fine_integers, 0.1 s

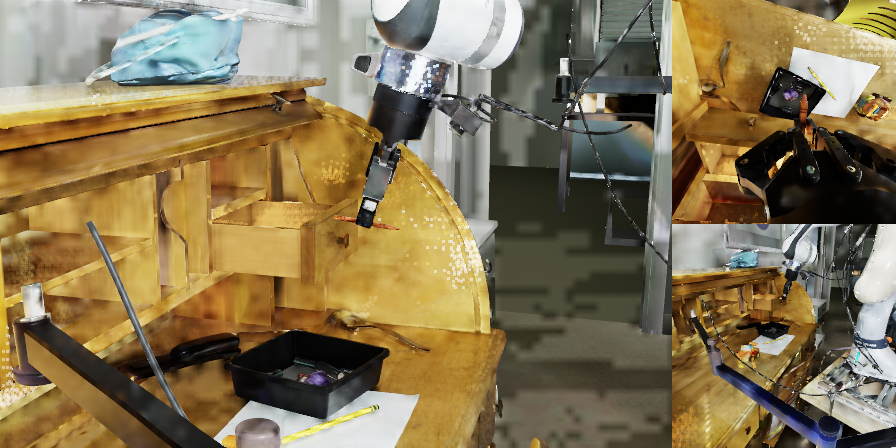R 532 -65 252, 25 15 -96, -51 86 0, 9. Camera -77 824 468, 58 -79 -21, -80 -59 0
53243,-6536,25202,-7570,27491,1104,934

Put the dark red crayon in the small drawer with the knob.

57768,-7622,29112,-5338,27668,1424,0
